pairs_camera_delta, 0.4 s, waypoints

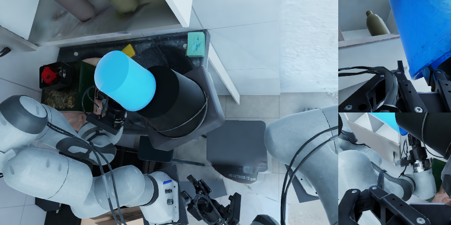R 57 247 814, -68 -73 -5, 31 -35 88, 85. L -157 -110 803, 30 -66 -69, 89 45 -4, 32. Camera 950, -43 -24 -87

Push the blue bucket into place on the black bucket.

R: position x=+0 y=+0 z=+0 grip=-1 | L: position x=-4 y=+5 z=+12 rotation rx=+8.4 ry=-14.4 rz=-0.2 grip=+4
